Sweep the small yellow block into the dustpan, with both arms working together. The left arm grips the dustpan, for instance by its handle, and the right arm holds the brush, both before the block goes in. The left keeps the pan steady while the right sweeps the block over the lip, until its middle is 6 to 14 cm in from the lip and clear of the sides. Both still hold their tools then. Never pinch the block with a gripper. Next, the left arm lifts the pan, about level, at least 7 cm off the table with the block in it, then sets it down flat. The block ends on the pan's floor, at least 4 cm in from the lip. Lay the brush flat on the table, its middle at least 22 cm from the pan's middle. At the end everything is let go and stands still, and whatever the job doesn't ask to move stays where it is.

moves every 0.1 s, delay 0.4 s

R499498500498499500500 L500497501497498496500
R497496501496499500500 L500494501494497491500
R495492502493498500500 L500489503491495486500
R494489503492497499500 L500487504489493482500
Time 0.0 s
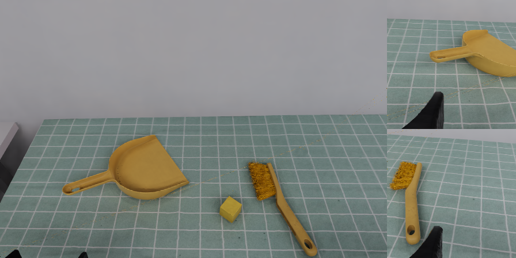C546 R584611286491539592599499510100 L445609289510533594599493492100

R494488505491497500500 L500486506488491480500
R493489506491497500500 L500487507488491481500
R493489507490497500494 L500488509488490481494
R494490508490497499494 L501489510488490480494
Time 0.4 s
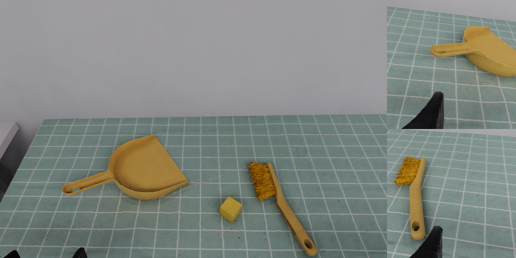C546 R583610286489544589599501512100 L444607290509538592598483498100

R493491509491498499494 L501490512488489480494
R493492510491497499500 L501490513488488481500
R492493511491497498500 L501491514487488482500
R492493512490497498500 L501492515487487482500
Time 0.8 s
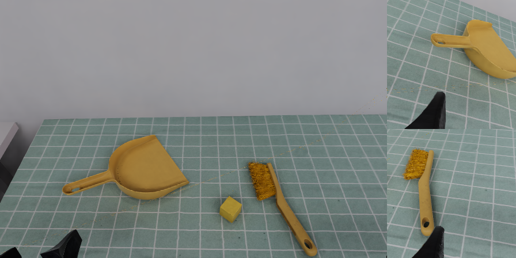C546 R580607287486553583599503515096 L444603292508549587593464511096

R490495513490497498495 L501494516487486483500
R490496514491497498495 L501495517488486484500
R489497515491498498500 L500496518488485485494
R490498516491498498500 L500497519488486486494
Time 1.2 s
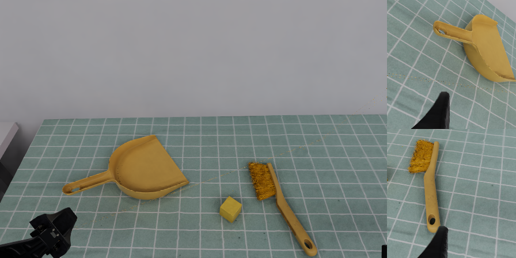C546 R578605290484562577598504517092 L444600296509559580581449529092

R489499516491498497500 L500499520488485486495
R488501517491498497500 L500500520488485486500
R487502517491498497493 L499501521488484486500
R488504518491498497493 L499503521487484487500
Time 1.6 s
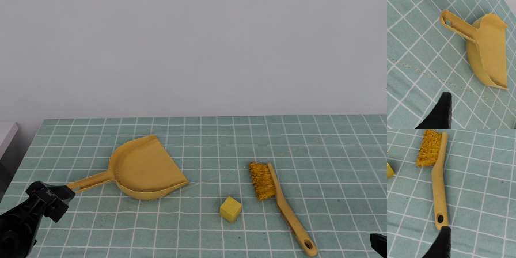C546 R574604294482571569598505520088 L444598301508569572564441550088

R487505518491497496495 L500505521487483487495
R486506518491497496500 L501506522488483487495
R485508518491498496500 L500508522488482488495
R485510518491498496500 L500509522488482488500
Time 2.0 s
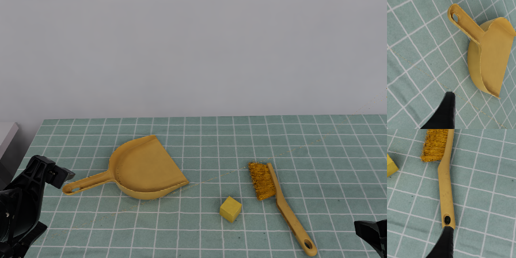C546 R570605300483578560598505522083 L444598308507577563545441567084

R485512517491498495495 L500511522487481489500
R485514517491498495495 L499512522487481489500
R485515517491498495495 L499514522488480490500
R485516517492498495500 L499516521488480491500
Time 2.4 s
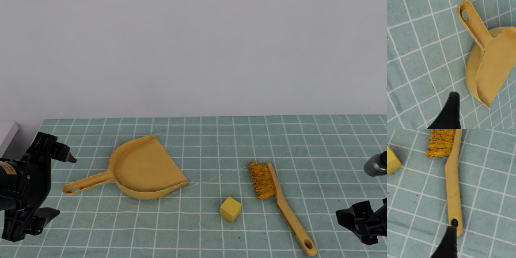C546 R565608305484585550597504524080 L444600315506585553523448582078

R484517515492498495500 L500517521488480491494
R485517514492498495500 L500518520487480492494
R490512510495498496500 L500513513491486494500
R492511508496499496495 L499513511492488495500
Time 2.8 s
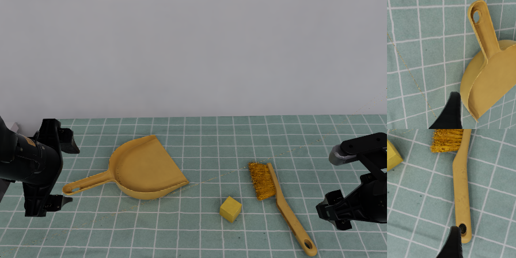C546 R560613310487591540597503526074 L444605323506591541499459591077

R492510508496499497495 L499512510493489496500
R492511508496499497500 L500513510493489496500
R494508506497499497500 L501510508494490497500
R495507505498499497500 L501509506494492498495
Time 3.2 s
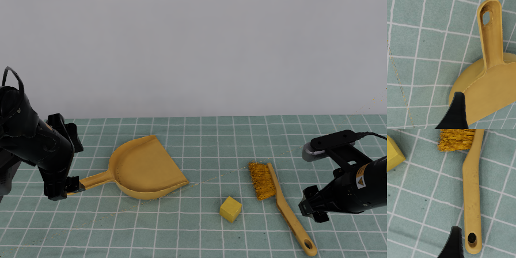C546 R556618314489594533596502527074 L444609329506595532479470593072

R496506504498499497500 L500508505495493498495
R497506505498499498500 L500509504495493498500
R497506505498499498500 L500509504495494498500
R496506504498499498500 L500508504495494498500
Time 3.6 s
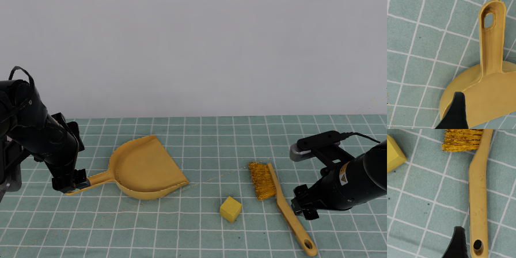C546 R553622316491595528596501528069 L443613333505596527469476592072

R496505503 L500507504496495499500
R498503502 L500505502497496499500
R499501502 L500503500
R500500502
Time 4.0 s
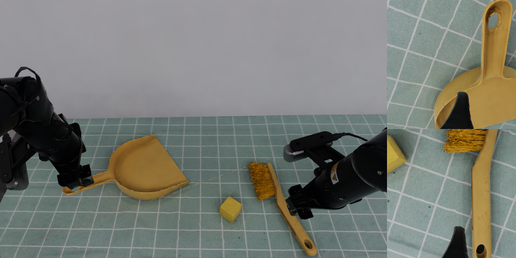C546 R552624317493596526596500528069 L443616335505597523461481590067

R500500502
R500500502
hold
hold
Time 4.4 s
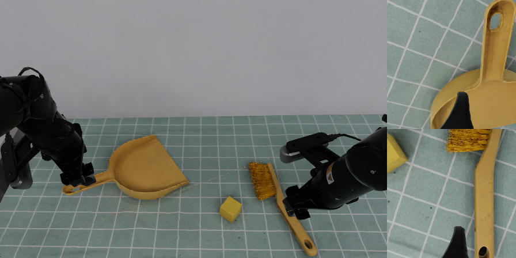C546 R551625317493597525596499529069 L443617335505598521457483589067

hold
hold
hold
hold
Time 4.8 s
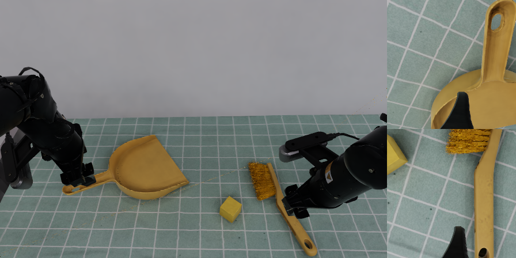C546 R551625318493597525596499529069 L443617335505598521457484589067

R497514505496499499500 L499513505499498498500
R494527510492498498500 L499526510497495495500
R494527509492498498500 L499526511498495495500
R495527506493499499500 L500526511500496495500
R498524505495500500500 L501523510501497496500
R498523505496500500500 L501522509501498497500
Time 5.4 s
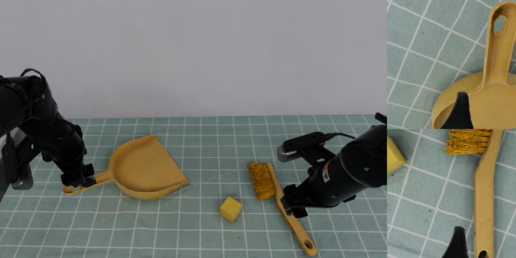C546 R551627319495597523595498530069 L443619335506598518456486589067

R498519506 L501521506500499498500
R497515507499500501500 L501518504500499498500
R497509507 L501512503
R498507506 L501510501
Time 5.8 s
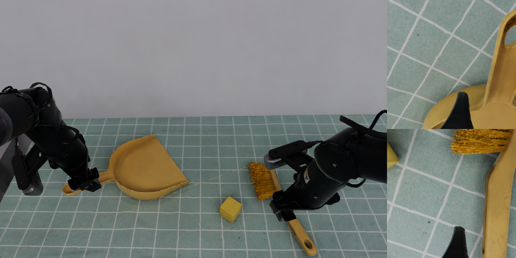C546 R549636320497599515595498532069 L442627338509598516450491586067

R498507505 L500509501
R498508505 L500510501
R499508504 L500511501
R499509503500501502500 L501511500
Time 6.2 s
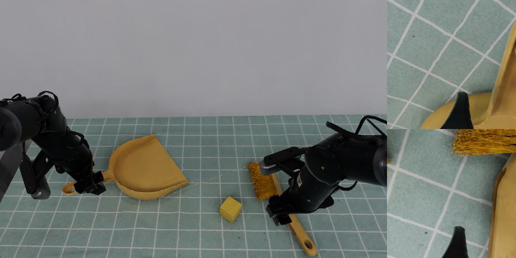C546 R549642321499599511594498533069 L443633339511598515448493585067

R500508502 L501509500
R500505502 L501506500
R500502502 L501504500
R500501502 L500503500
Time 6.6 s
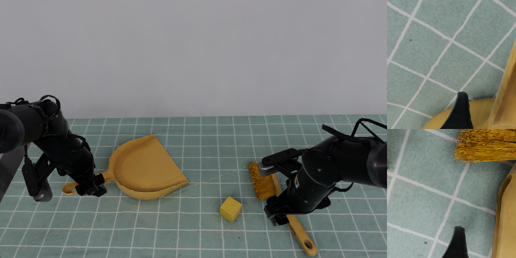C546 R548644321498599512594498533069 L443635339512598515448493585067

R500500502 L500503500
R500500502
hold
hold
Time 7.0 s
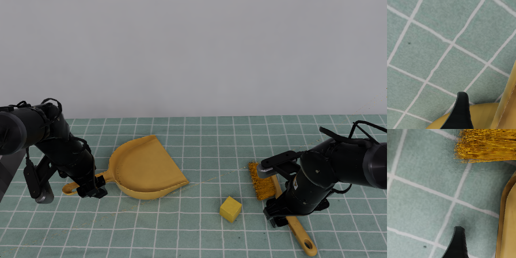C546 R548646321498599510594498533069 L443637339512598515448493585067

hold
hold
hold
hold
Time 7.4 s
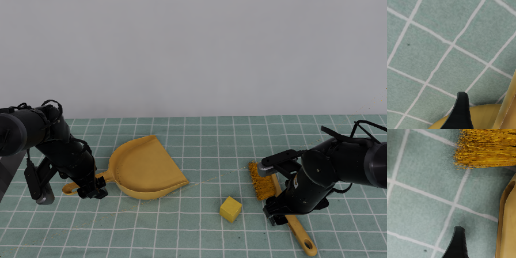C546 R548646322497599512595499532069 L443638339512598515449493585067

hold
hold
R500500501500500500460 L500500500500499500460
R500500501500500500460 L500500500500499500460
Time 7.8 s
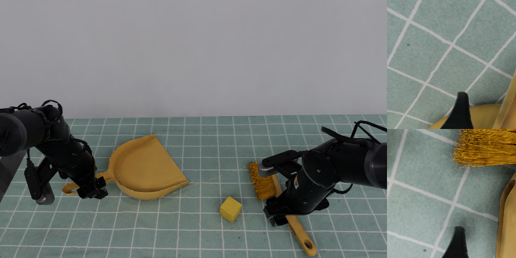C546 R548646322497599511595499532069 L443638339512598515449493585067

R500500500500500500460 L500500500500499500460
R500500500500500500466 L500499500500500500468
R500500500500500500478 L500499500500500500473
R500500500500500500479 L500500500500500500473
R500500500500500500479 L500500500500500500473
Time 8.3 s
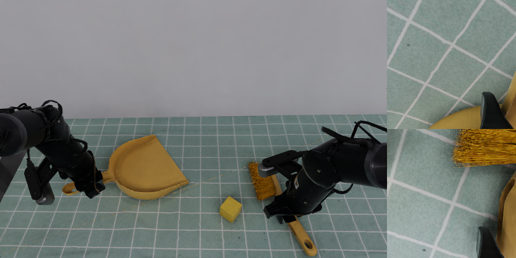C546 R548646322497599511595499532029 L443638339512598515449493585030

R499497498 L505492493499504501490
R499494497 L510485485499507502490
R498491492 L516482474498513504490
R497489488499500499490 L522480467499517505490
R497490486 L520482470499517505490
R497491484498500498490 L520486468499518505490
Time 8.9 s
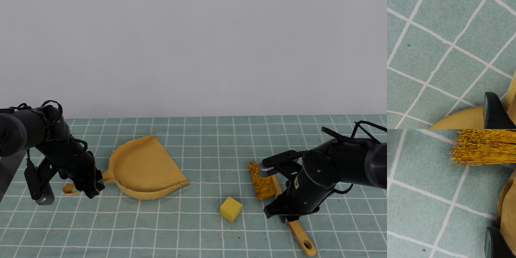C546 R548646322497599511595499532023 L443637339512598515449493586028

R498492483498500497490 L521488467498519506490
R498493485498500497490 L519490470499517506490
R498493483498499497490 L516496474499515505490
R498493481498499496490 L512501478499513504490
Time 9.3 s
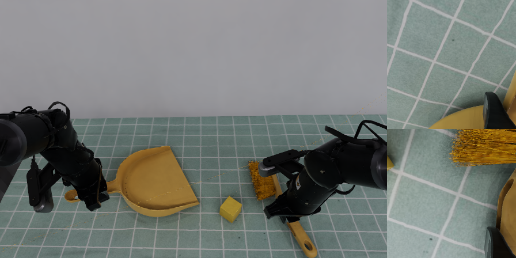C546 R548644320496599512595500532023 L449633331511599512460493592028

R500495485498500497490 L508501486500509503490
R499495484498500497490 L504502494501506502490
R499495484499499497490 L501504499502504501490
R500496486499499497490 L500504500501503501490
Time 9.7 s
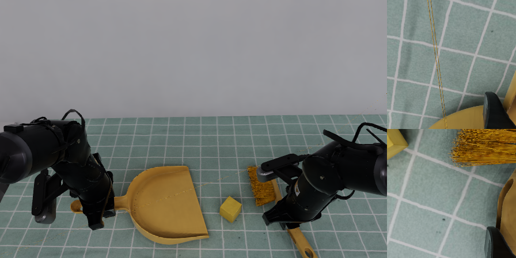C546 R546642315498600510595499532023 L455632320507599508479494598028

R500497486499499497490 L500505499501503501490
R500498487499500497490 L500505499
R500498488499500497490 L500506499
R501498489499500497490 L500507499
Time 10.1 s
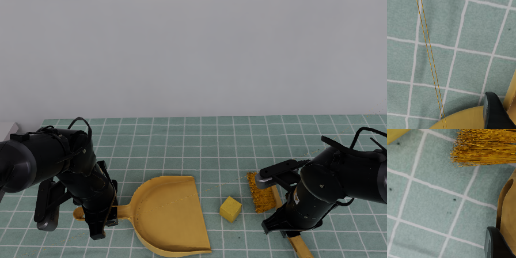C546 R545641312499600508595498531023 L457633317506600507483494598028

R501497491499499497490 L500506499
R501499492 L500507499
R501502492 L500508498
R502502493 L500508498
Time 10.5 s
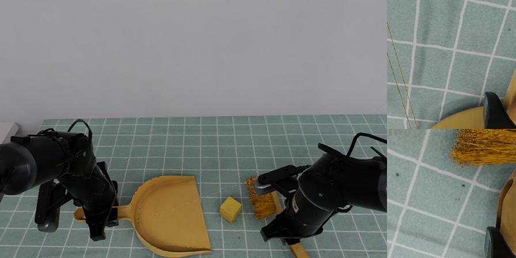C546 R545641308501600507595497531023 L457634317507599508484493598028

R501500496 L500506498
R501498498 L500505498
R500498499 L500504499
R500498499 L500504499
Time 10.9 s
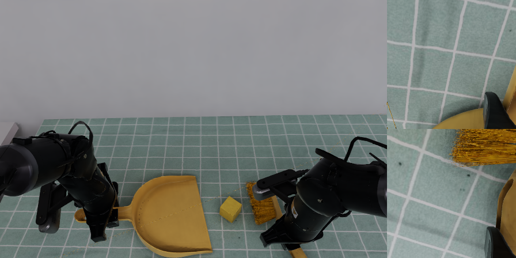C546 R545641305503600506595496532023 L457635317507599509484493598028

R500498500 L500504498
R501498500 L500503498
L500502498
L500502499
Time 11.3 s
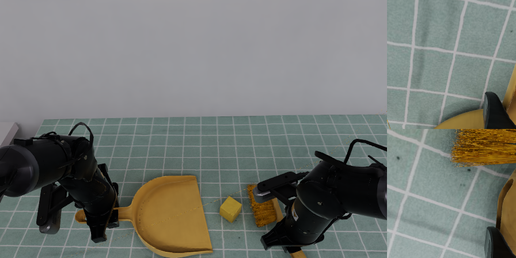C546 R545642305503600505595495531023 L457635317507599509484492598028

hold
hold
hold
hold
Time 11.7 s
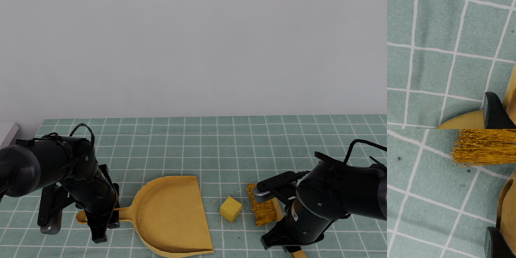C546 R545641305503600507595495532023 L457636317507599509484493598028

hold
hold
hold
R492500499500498500490
R484500498500496500490
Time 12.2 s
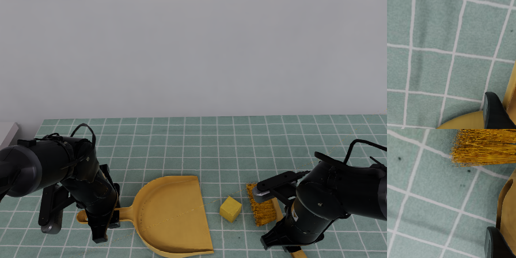C546 R545641305503600507595495532022 L457636317506599509485492599028

R474500498500494500490
R468500500500494500490
R465500500499493499490
R465501500499493499490
R465501500500492499490
R465501500500491500490
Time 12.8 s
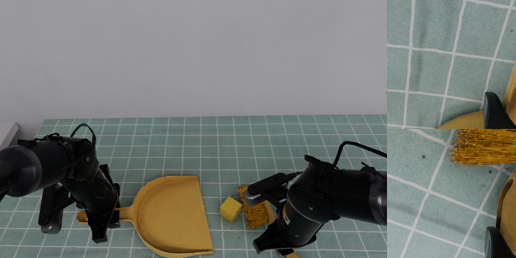C546 R539641304503600507593495537022 L457636317506599509485492599028

R464500501500490500490
R465499502500489500490
R465499502499489499490
R465499501499489499490
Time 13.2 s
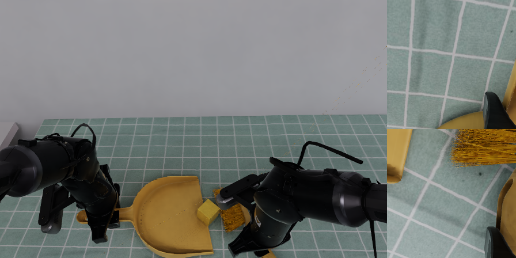C546 R528641304503600507589494545022 L457636317506599509486492599028

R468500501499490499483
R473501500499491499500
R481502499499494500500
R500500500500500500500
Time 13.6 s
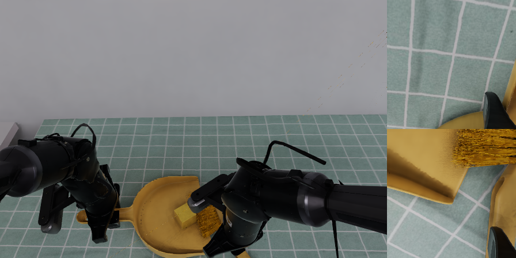C546 R516640305502600508584494554009 L457636317506599509486492599028

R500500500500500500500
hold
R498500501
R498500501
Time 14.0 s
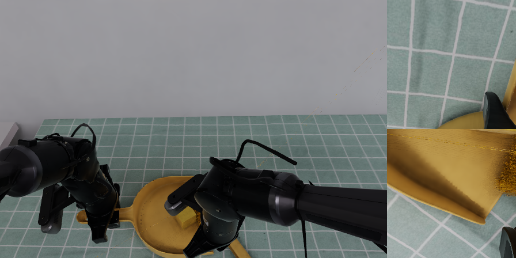C546 R509639305501600508579494561000 L457636317506599509486492599028

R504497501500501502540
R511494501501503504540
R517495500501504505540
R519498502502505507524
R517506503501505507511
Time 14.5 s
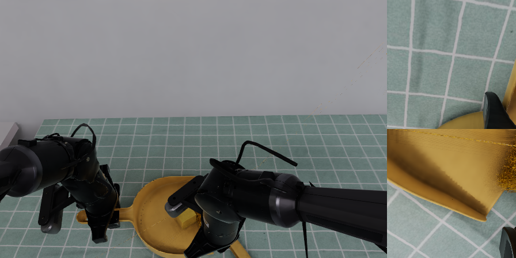C546 R509639304502600508578494562006 L457636317506599509486492599028

R512511503501505506500
R506510503501503505500
R502510503501502504500
R500510503501502504500
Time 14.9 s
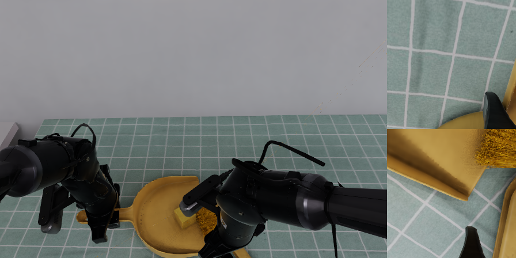C546 R516638303499600509581495559054 L457636317506599509486492599028

R499510503500502503500
R499510503500502503500
R499509503500502502500
R500512502
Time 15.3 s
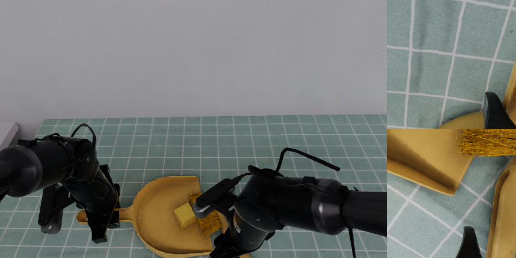C546 R519641303497599510582497557056 L457636317506599509486492599028

R500513501
R500512501
R500509502
R499507502
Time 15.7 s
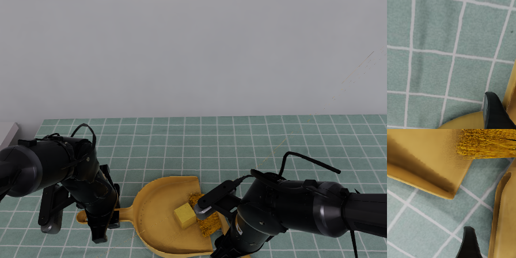C546 R519643303495599511582498557056 L457637317506599509486492599028

R499506502
R500506502
R500506502
R500504502
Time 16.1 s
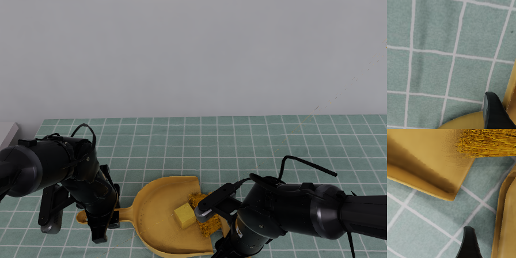C546 R519645303495599511582498557056 L457637317506599509486492599028

R500503501
hold
hold
hold
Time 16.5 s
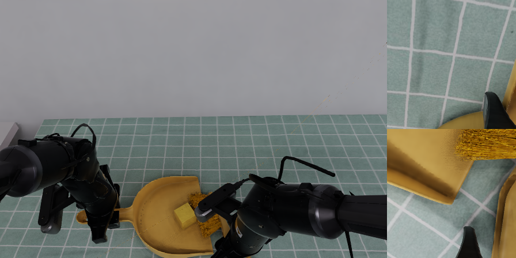C546 R519646304495599511583498556056 L457637317506599509486492599028

hold
R500500500500500500460
R500500500500500500460
R500500500500500500460
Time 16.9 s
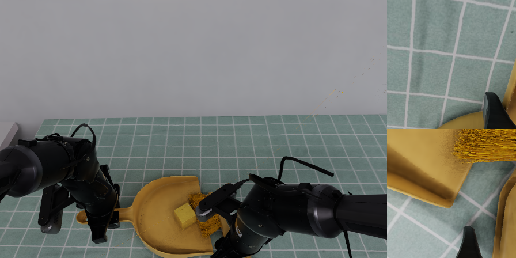C546 R519646304494599511583499556056 L457637317506599509486492599028

R500500500500500500478
R500500500500500500478
R500500500500500500478
R499489499498501495490
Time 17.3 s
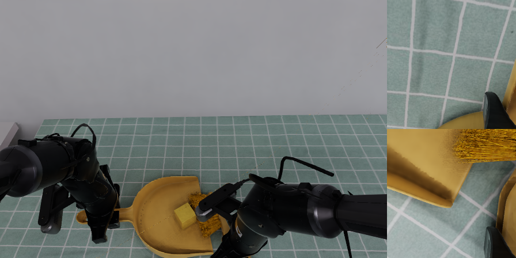C546 R519646304494599511583499556023 L457637317506599509486492599028

R499477498496502490490
R499479497496502491490
R500486497498501494490
R500494498
R499496500
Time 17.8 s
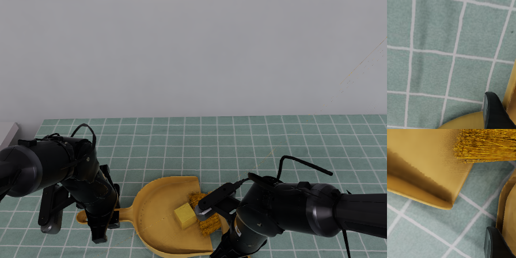C546 R519645304496599510584498554023 L457637317506599509486492599028

R498495501
R498495501
R498496501
R499498501
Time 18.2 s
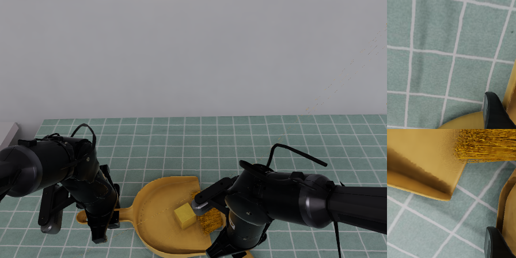C546 R519642303502600506585495552023 L457637317506599509486492599028

hold
hold
hold
R494499501500498500490
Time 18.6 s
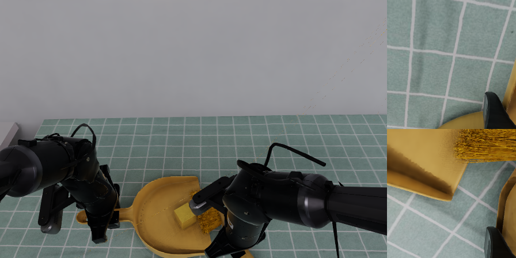C546 R519641304502600507585494553023 L457637317506599509486492599028

R488499503500496500490
R481498504500494500490
R477498503500492500490
R477499502500492500490
R479500500500492500490
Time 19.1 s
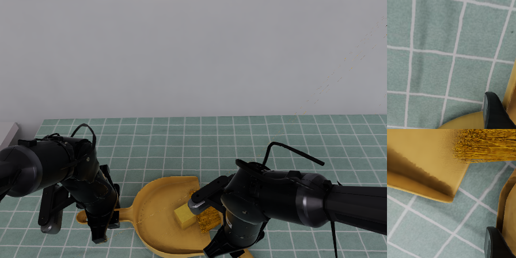C546 R518641304502600507584494553023 L457637317506599509486492599028

R486500499500495500490
R491500499499496500490
R506499500
R519497502
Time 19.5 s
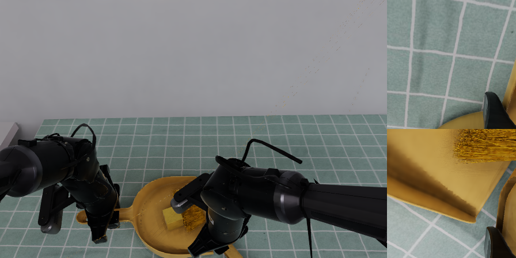C546 R510640306502600508580494559023 L457637317506599509486492599028

R532496502
R541493505500501501490
R540493507501501503490
R539493507501503505490
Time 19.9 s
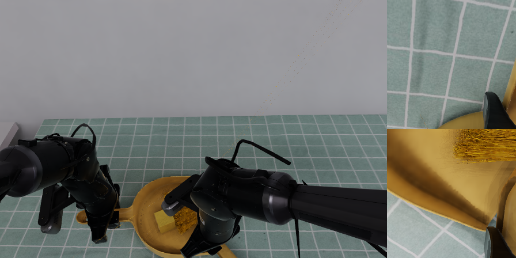C546 R508640305502600507577494563023 L457637317506599509486492599028

R540494507502504506490
R538495506502504506490
R538496506502505507490
R535497506502505507490
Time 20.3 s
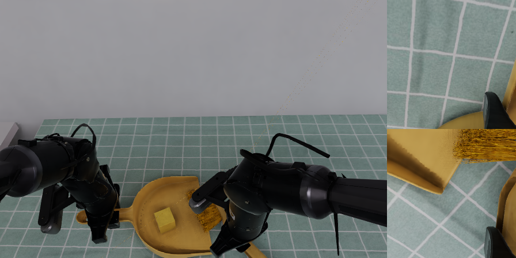C546 R522638306504600507578493563023 L457637317506599509486492599028

R531497505502504506490
R526497505503504505490
R520498504502503504490
R516498504502502504490
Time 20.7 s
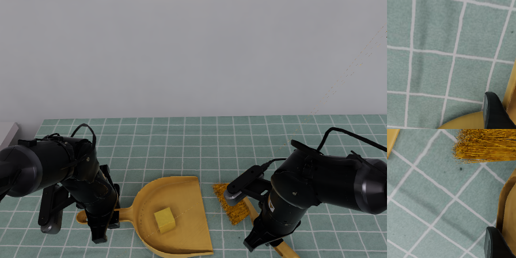C546 R535637307500600507581496559023 L457637317506599509486492599028

R513499503502501504490
R511499502502501503490
R509499502501501503490
R508499502501501503490
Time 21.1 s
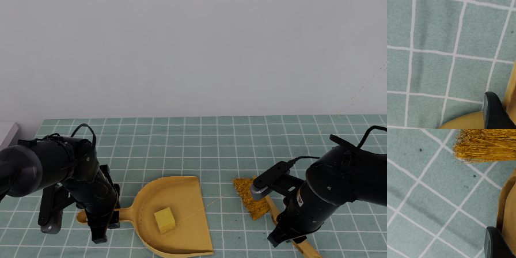C546 R544636308497600509583497556023 L457637317506599509486492599028

R508499502501501503490
R508499502502501503490
R506499502502501502490
R503499502502501502490
